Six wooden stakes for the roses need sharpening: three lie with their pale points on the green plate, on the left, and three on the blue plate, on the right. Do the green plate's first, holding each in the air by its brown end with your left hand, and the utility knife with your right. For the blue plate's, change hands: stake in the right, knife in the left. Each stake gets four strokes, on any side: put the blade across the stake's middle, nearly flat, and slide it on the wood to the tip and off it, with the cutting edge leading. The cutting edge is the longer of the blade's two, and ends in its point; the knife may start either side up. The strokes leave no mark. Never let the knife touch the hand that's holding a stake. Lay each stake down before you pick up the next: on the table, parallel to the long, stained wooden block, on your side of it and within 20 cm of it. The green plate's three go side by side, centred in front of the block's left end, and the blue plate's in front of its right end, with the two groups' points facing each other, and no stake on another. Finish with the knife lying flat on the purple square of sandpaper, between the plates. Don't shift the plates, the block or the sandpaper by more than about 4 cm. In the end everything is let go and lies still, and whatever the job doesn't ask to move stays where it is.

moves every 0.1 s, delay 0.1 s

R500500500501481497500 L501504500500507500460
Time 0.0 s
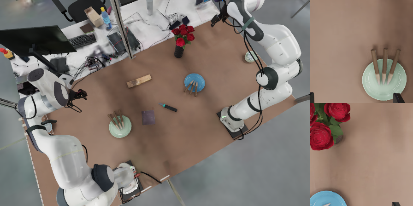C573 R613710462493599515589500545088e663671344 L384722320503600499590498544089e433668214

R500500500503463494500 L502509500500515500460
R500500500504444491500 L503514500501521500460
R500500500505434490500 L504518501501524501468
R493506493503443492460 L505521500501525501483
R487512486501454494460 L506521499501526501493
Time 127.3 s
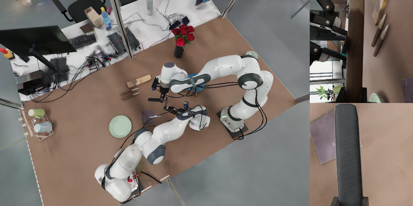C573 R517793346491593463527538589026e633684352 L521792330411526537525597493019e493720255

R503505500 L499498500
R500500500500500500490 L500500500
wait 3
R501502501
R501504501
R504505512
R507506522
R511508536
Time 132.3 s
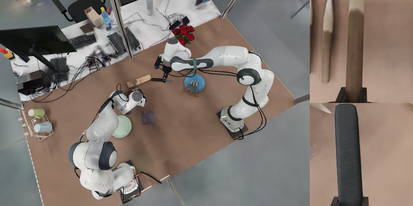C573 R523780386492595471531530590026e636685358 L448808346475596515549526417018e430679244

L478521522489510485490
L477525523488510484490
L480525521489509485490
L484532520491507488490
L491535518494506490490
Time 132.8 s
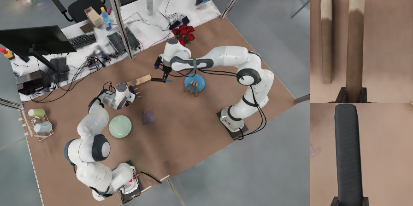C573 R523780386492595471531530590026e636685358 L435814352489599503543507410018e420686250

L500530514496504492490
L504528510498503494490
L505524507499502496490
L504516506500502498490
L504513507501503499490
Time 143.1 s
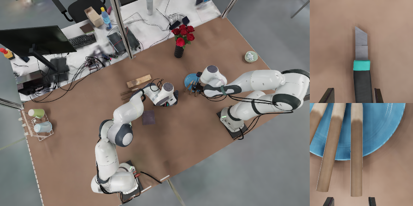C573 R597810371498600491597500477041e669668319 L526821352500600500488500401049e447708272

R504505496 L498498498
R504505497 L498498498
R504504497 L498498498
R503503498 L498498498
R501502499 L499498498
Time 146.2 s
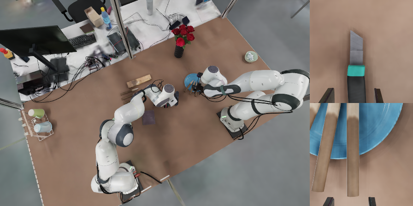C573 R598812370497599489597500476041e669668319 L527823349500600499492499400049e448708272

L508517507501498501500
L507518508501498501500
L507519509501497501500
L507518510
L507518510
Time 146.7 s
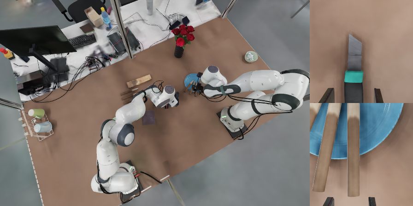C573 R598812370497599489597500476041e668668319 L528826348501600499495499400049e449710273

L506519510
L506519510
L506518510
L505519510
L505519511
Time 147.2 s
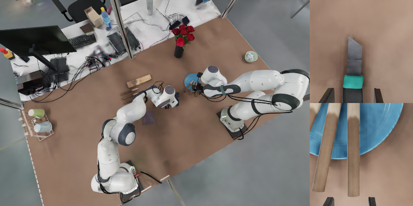C573 R598812370497599489597500476041e668668319 L529829348501600499496499400049e450711273

L504520510
L504518510
L504517510
L504517510
L504516510
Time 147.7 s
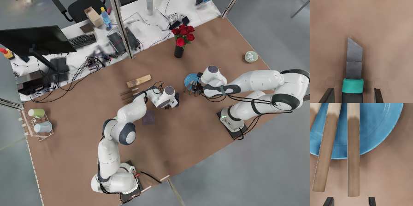C573 R598812370497599489597500476041e668668319 L529832349501600499496499400049e451713274

L504516510
L504516509
L504516509
L504516509
L504516510
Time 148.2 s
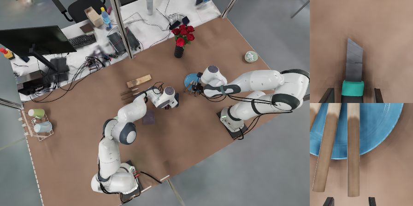C573 R598812370497599489597500476041e668668319 L529834349501600499496499400049e451714275

L504516510
L504516510
L504516509
L504516509
L504517509
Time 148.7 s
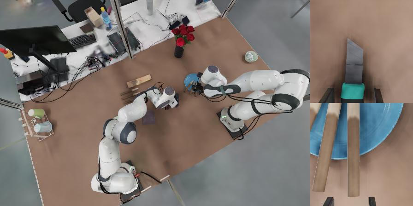C573 R598812370497599489597500476041e668668319 L529835349501600499496499400049e451715275

L504517509
L504517509
L503518509
L503520509
L500500500500500500500
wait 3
L499500500
L499498500
L499498500500500500460
L499499500500500500460
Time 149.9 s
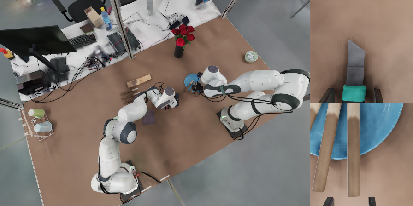C573 R598812370497599489597500476041e668668319 L530836349501600499496499400049e451715275

L499499499500500501460
L499500499500500501466
L499500499500500501474
L499500499500500501474
L499500499500500501474
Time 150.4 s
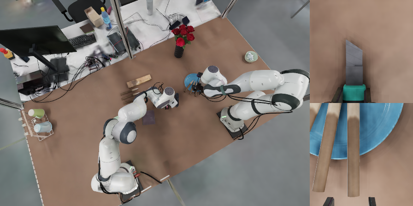C573 R598812370497599489597500476041e668668319 L530835349502600499496499400026e451715275

hold
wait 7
R500505500 L499485500
R501511501 L499470500
R501511501 L500470501
R501514502501501500500 L500461500500497498490
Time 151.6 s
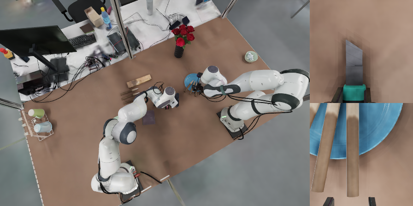C573 R598813370497599489597500476041e668668320 L530832349500600500496500400026e451714274

R500516504 L499457499499493496490
R500517504 L499456497498491495490
R500518504 L495453497498487494490
R501518503 L492451496498485493490
R501517503 L491454495498484493490
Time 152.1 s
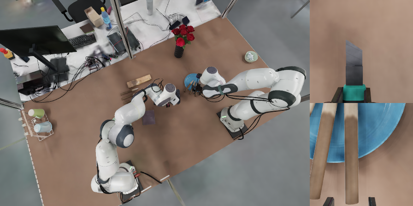C573 R598817370498599488597499476041e664668323 L529817350502600501505501400026e448706270

R501516503 L484455495498484492490
R501516503 L479456495498483492490
R501515503 L477460495499484492490
R501514503 L472463496499483492490
R501513503 L468466496500482491490
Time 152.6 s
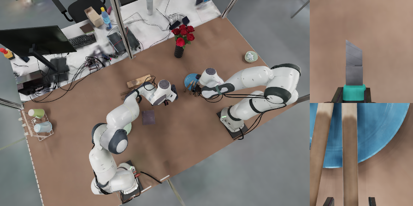C573 R598822370498599488597499475041e661669328 L523802349508600501525499403026e442695263

R501512503 L468470497500483491490
R501511503 L464474498501483491490
R501510502 L461476498501482491490
R500510502 L463478499501483491490
R500509502 L461478499502483491490
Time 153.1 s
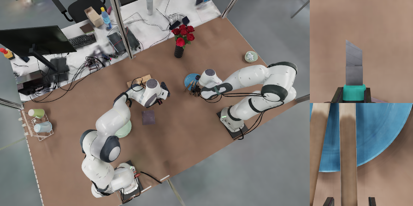C573 R599825370498599488597499475041e658669331 L508794348515599502545495411026e435686254

R500508502 L461477500502482491490e494475462
R500508502 L463477501503483492490
R500506502 L461476502503483493490
R500504503 L459475503504484493490
R499503503 L461475504504485493490
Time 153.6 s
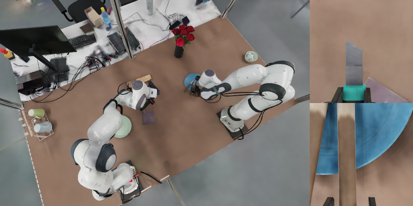C573 R599827370498599488597499475041e656670333 L493790346522598504564489424026e431679243

R499502503 L459475505505485493490
R499502503 L458474505505485493490
R500502502 L461474506506486493490
R501502501 L461475507506486494490
R502502500 L464477508506487495490
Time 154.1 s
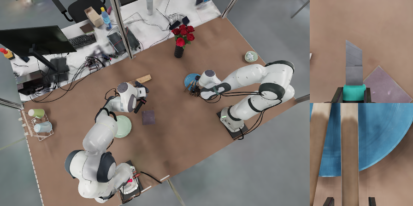C573 R598828371497599489597500475041e656670333 L477785344527596508578483440026e433673232

R502501499 L469478508506489496490
R502500499 L475479509506491496490
R502499499 L482481510506494497490
R502499499 L487484511506494497490
L490487512506494496490
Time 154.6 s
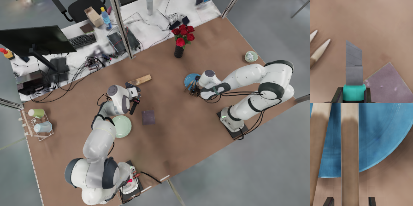C573 R598828371497599490597500476041e655670334 L465783343529595513585480452026e436671226

L491489513506494496490
L491489513507494496490
L490489514507494497490
L490489514507494497490
L490488513506494497490
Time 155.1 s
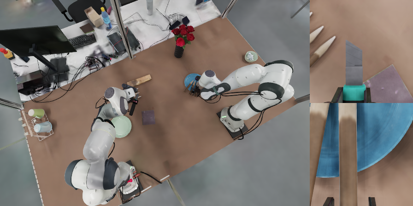C573 R599828371497599489597500475041e655670334 L462784342531594515589477460026e437671225

L493486513506496498490
L495485514506498499490
L497483515506499499490
L498483515506499499490
L498483515506499499490
L498483515506499499490
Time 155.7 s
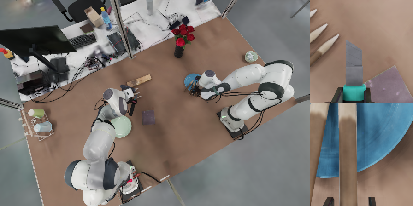C573 R599828371497599489597500475041e655670333 L461785342532593517590476463026e437670224

L498485512505500499490
L499488509504501500490
L500493506
L501497503
L502501501
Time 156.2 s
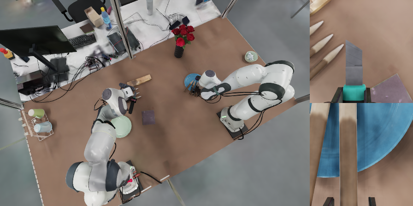C573 R599828371497599490597500475041e656670333 L460781345531592522590478463026e439670223

L502502500
L502502500
L502502500
L502502500
L501502500
L501502500
L501502500
L501502500
L501502500
L501502500
L501502500
L501502500
L501502501
hold
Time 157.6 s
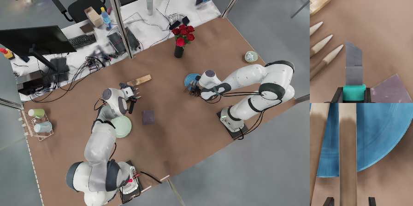C573 R599828371497599490597500475041e656670333 L460781345532592522590478462026e439670223

hold
R499500500500501499460
R499500500500501499460
R499500500500501499461 L500498502
R499500500500501500478 L500498502
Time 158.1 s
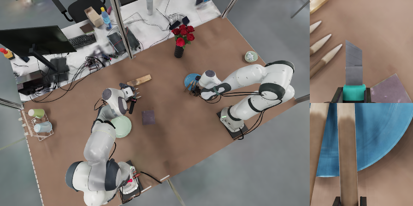C573 R599828371497599490597500475020e656670333 L460782345532592521590477462026e438670224

R499500501500501500482 L500498501
R499500501500501500482
R499500501500501500482
hold
hold
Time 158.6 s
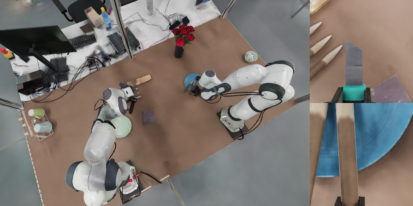C573 R599828371497599490597500475018e656670333 L460781346532592522590478462026e438670224

hold
hold
R499485501
R499470501
R499468501
R494460503502492500490
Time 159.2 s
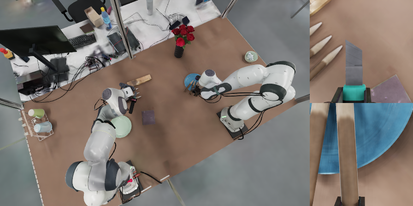C573 R598825371498599489597499474018e658669331 L460781346532592522590478462026e438670224

R490457503504485500490
R491467503504485500490
R481472503504481500490
R473477503504478500490
R476484502503481499490
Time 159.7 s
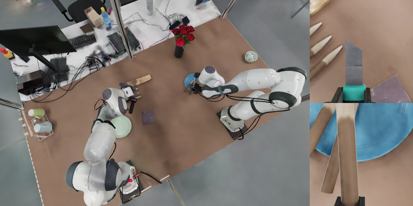C573 R594812372499600492599500488018e665668322 L460781346532592522590478462026e438670224

R468488502503479500490
R462492503503477500490
R468497503502480500490
R461502503500481503490
R456505504499481507490
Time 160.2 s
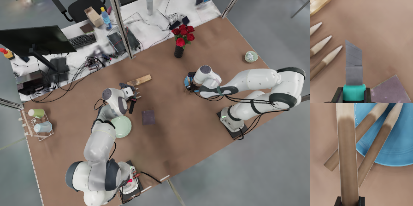C573 R583806372499600497599501510018e664668322 L460781346532592522590478462026e438670224

R463507504499485507490
R457509503498485512490
R452510502496485516490
R459509502497488514490
R457509503496488515490
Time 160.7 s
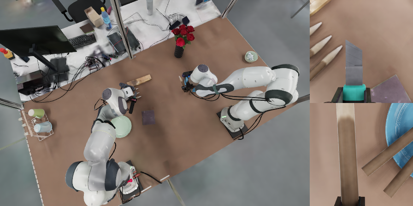C573 R570805373488599495595513528018e659669326 L460781346532592522590478462026e438670224

R453509502495487517490
R460508502496489514490
R457509501496488514490
R453509499495487516490
R461509499497490513490
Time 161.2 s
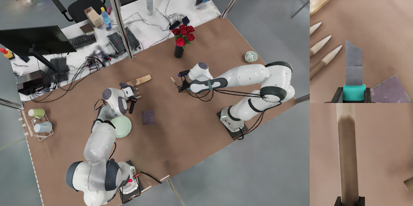C573 R556804371469594484585535540018e654670332 L460781346532592522590478462026e438670224

R459510496496489514490
R456510491495488515490
R464509491496489512490
R463508486494488512490
R462507481492487513490
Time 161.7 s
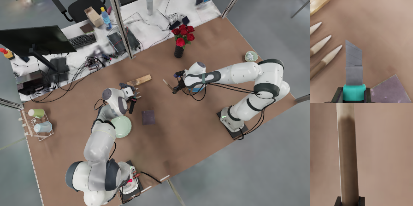C573 R543804367457586474572550548018e648673337 L460781346532592522590478462026e438670224

R469507485493490511490
R471507481492489512490
R471506477490488513490
R477507482492490511490
R477506479491489512490
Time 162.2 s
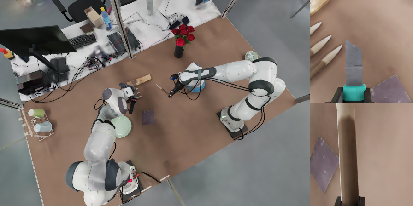C573 R534802358451577459557564552018e643675341 L460781346532592522590478462026e438670224

R476505475489488513490
R480505480491491511490
R477503479490490511490
R474501476488489512490
R478502481490491510490
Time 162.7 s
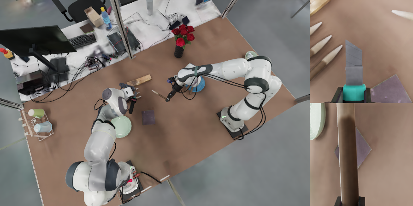C573 R528800347449564443540577550018e640678345 L460781346532592522590478462026e439670223

R477500486490491510490 L514500496
R476498489489491510490 L528499492
R478497491489491509490 L534499490
R479498496489491508490 L543499487
R482499500489490508490 L546499485
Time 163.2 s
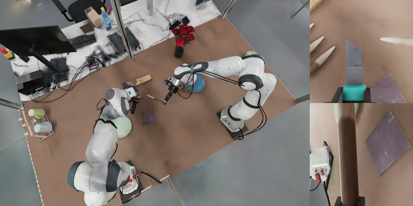C573 R520793338451548427523588542018e635682352 L468781344532593520589478460026e441670222

R485499503489489508490 L549500485501497499490
R489505505492492506490 L536500489501496499490
R490506507494494504490 L535503490501496499490
R491507507496495503490 L537505491501496499490
R492504506497495503490 L544506491502496498490
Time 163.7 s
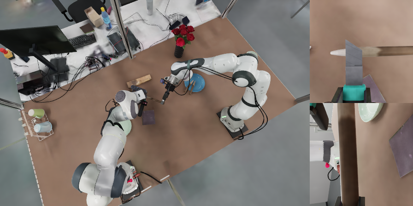C573 R516789338455537418514593534018e631687357 L481781339531593519589478460026e446670220

R494506505498496502490 L535505494502497498490
R496509505499497501490 L536509495502497498490
R498513504 L533511497501497499490
R500515504 L532512498501497498490
R500515504 L528514502500498497490
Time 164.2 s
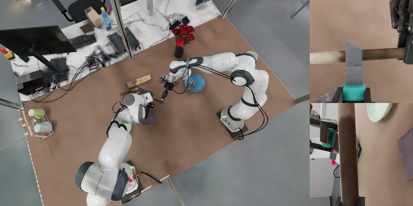C573 R514786339457534416510594533018e630689359 L492783336529593521590481461026e447670219

R500515504 L522517506500498495490
R499513504 L517517509500498494490
R498510503 L515518509500499493490
R498506502 L514517509499499493490
L514516508499499493490
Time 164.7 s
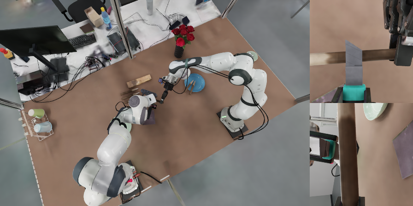C573 R515790340458533416511594532018e629691361 L495787336527594522590483461026e444670223

L515514508499498494490
R501498499 L515512508500498494490
R502498499 L516512508500499494490
R502499499 L515511508500499494490
R503499500 L515512508500499494490
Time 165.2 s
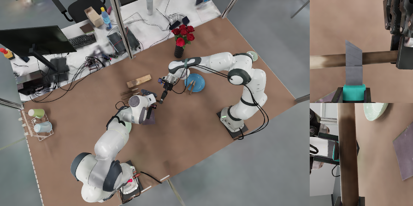C573 R514790340458533415510594531018e628692362 L496790337528594521590482461026e440672228

R503499500 L514512508500498494490
R500500500 L500500500500500500490
R500500500 L500500500
hold
hold
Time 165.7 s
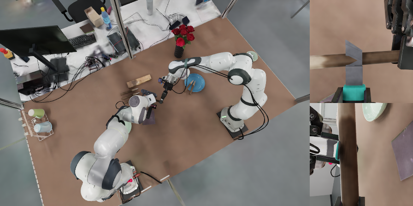C573 R514791340458534416511594532018e628692362 L496791337528594522590482461026e439672229

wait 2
L504502500
L507504500
L497504504
L487505507
L474507513
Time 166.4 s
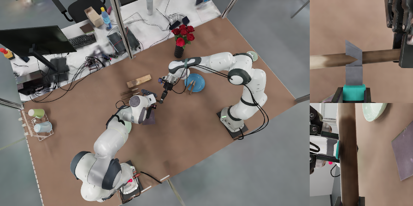C573 R514791340458534416511594532018e628692362 L495791337527594522590484460026e439672229

L463509517
L470509515
L470511516500501497490
L472512517500502496490
L479512516499502496490
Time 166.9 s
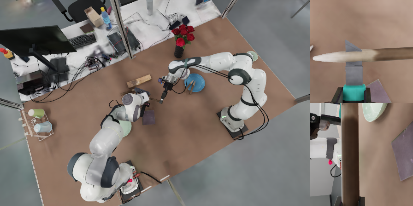C573 R514791340458534416510594532018e628692362 L481792342524594523591486462026e436672230

L475512518499502495490
L472511519499502495490
L477510517499502495490
L485494512499502495490
L495478507500502495490
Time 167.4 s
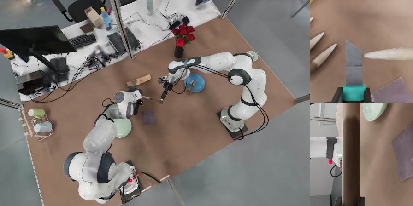C573 R514791340458534416510594533018e628692362 L467794346524594523591486462026e432673231

L504477504500502495490
L521479496501501496490
L533485488
L544488483
L547493480
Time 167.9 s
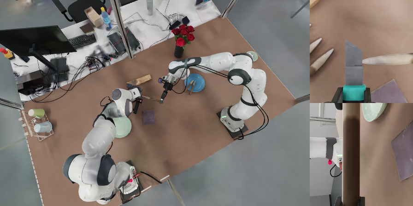C573 R514791340458534416510594533018e628692362 L471787346528593522590482460026e433672229

L546498480
L544501482
L542503485501497500490
L538504490501497499490
L533505493502497500490
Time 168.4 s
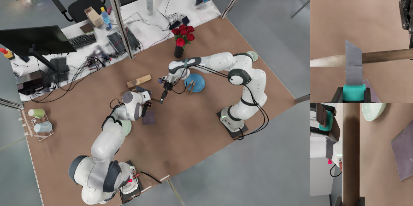C573 R514791340458534416511594533018e628692362 L488786339528594520589482458026e440671226

L528505495502497499490
L523504498502497498490
L516507501501497498490
L510510504501498498490
L508512506501498497490
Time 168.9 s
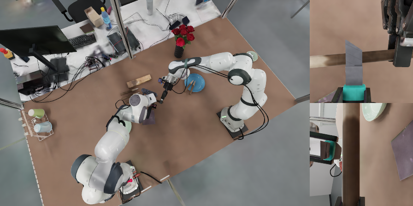C573 R514791340458534416511594533018e628692362 L495787337525594521590485459026e441671226

L509513507501498496490
L511514507500498495490
L512514506500499494490
L513513506500499494490
L513512506500499494490
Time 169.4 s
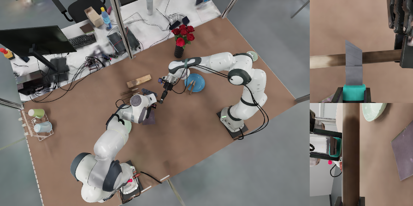C573 R514791340458534416511594533018e628692362 L494789337523595522591487460026e440671228

L513512506500499494490
L513512506500499495490
L513510506500499495490
L513508505500498495490
L513506505500498495490
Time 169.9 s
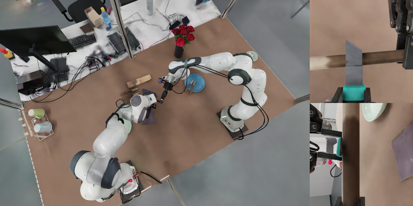C573 R514791340458534416511594532018e628692362 L494791338524595522590486459026e438672230

L512506506500498495490
L512505506500499495490
L511506505500499495490
L500500500500500500490
R500500500 L500500500500500500490
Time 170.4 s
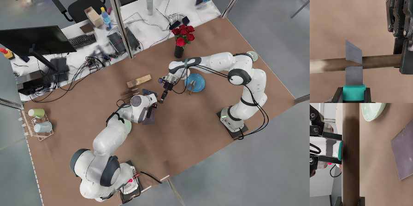C573 R514791340458534416511594532018e628692362 L497792339526594523591484461026e437673232

L498499499
R499499499 L498498499
R499499499 L498498499
R499499499 L500500499
R499499499 L502503499
R499499499 L492503503
R499498499 L482504506
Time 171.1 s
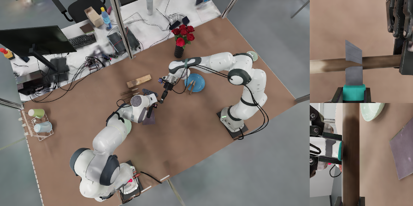C573 R515792341458534416511594532018e628692362 L497793339526594523591485461026e437673233

R499498499 L468505511
R499498499 L456507515
R499498499 L461506512
L461507512
L461508512
